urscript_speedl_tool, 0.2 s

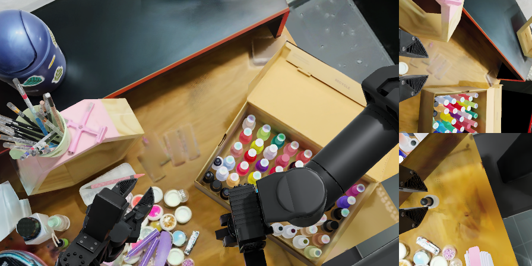R 76 1119 17, 2 99 -13, -98 0 -18, 24. L -109 985 102, 35 71 61, 86 1 -51, 29. Camera 1203, 0 98 21, 100 0 0

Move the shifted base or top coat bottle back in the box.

speedl(in_tool([-0.002, -0.002, 0.041, 0.00, 0.00, 0.00]), a=5) # right
rq_move(198) # right
speedl(in_tool([0.000, 0.000, 0.000, 0.00, 0.00, 0.00]), a=5) # left
rq_move(187) # left
